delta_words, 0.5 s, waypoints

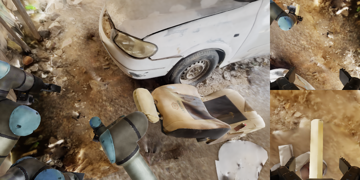R -255 1194 456, 2 100 5, -95 0 31, 87. L -420 566 455, 2 88 47, -100 -2 8, 88. Camera 1171, 0 78 63, 100 0 0

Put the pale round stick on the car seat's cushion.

R down 10 near 4 tipaway 0 close 32
